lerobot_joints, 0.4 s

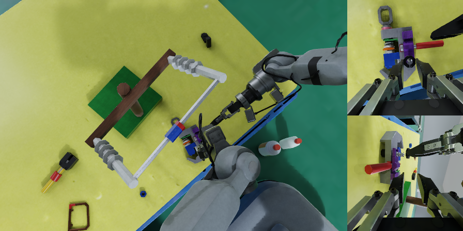R joints -161 -50 68 64 -43 32 61, 478 -92 83, 8 96 -26, 0 26 96, 25. L joints -25 -72 81 -100 -147 13 -62, 448 -35 74, 26 -6 -96, -28 -96 -1, 22. Camera 463 91 957, 14 -13 -98, -67 -74 0
{"right_j1.pos": -161.1, "right_j2.pos": -49.8, "right_j3.pos": 67.7, "right_j4.pos": 64.5, "right_j5.pos": -42.8, "right_j6.pos": 32.2, "right_j7.pos": 61.2, "right_grip.pos": 25, "left_j1.pos": -24.9, "left_j2.pos": -72.4, "left_j3.pos": 81.1, "left_j4.pos": -100.1, "left_j5.pos": -146.7, "left_j6.pos": 13.5, "left_j7.pos": -62.5, "left_grip.pos": 21}

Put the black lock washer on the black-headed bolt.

{"right_j1.pos": -161.3, "right_j2.pos": -50.0, "right_j3.pos": 66.8, "right_j4.pos": 64.4, "right_j5.pos": -42.0, "right_j6.pos": 32.3, "right_j7.pos": 61.8, "right_grip.pos": 26, "left_j1.pos": -24.5, "left_j2.pos": -72.3, "left_j3.pos": 80.7, "left_j4.pos": -99.7, "left_j5.pos": -146.7, "left_j6.pos": 13.4, "left_j7.pos": -62.3, "left_grip.pos": 0}
